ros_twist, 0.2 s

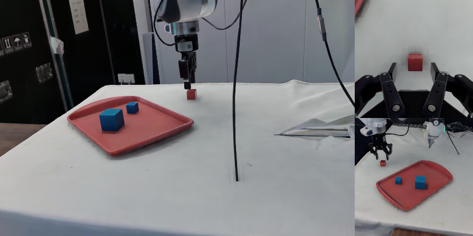R 532 -303 53, 0 1 -100, 1 -100 -1, 62. Camera 245 758 382, 29 -88 -38, -96 -27 -10

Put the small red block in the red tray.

twist: {linear: {x: -0.001, y: -0.005, z: -0.075}, angular: {x: -0.02, y: 0.00, z: 0.00}}
gripper: {position: 0.058}
